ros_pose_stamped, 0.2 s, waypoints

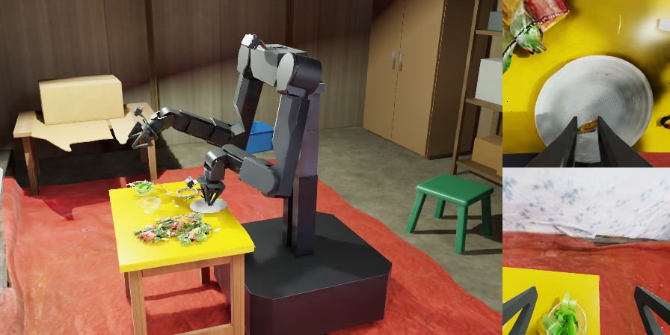R 613 -260 222, 85 -6 -53, 1 -99 13, 99. L 383 11 37, 13 -13 -98, 13 -98 14, 20. Base. Camera 836 1691 807, -33 -88 -34, -94 35 0
right_pose: {position: {x: 0.6135, y: -0.2600, z: 0.2222}, orientation: {x: 0.873, y: 0.034, z: 0.483, w: 0.054}}
right_gripper: {position: 0.0994}
left_pose: {position: {x: 0.3829, y: 0.0115, z: 0.0370}, orientation: {x: 0.993, y: 0.072, z: 0.062, w: 0.068}}
left_gripper: {position: 0.0204}
base: {forward: 0.0000, left: 0.0000, turn_left: 0.000}

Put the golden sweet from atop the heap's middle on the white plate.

right_pose: {position: {x: 0.6137, y: -0.2601, z: 0.2219}, orientation: {x: 0.874, y: 0.033, z: 0.482, w: 0.054}}
left_pose: {position: {x: 0.3825, y: 0.0125, z: 0.0347}, orientation: {x: 0.993, y: 0.072, z: 0.061, w: 0.067}}
left_gripper: {position: 0.0156}
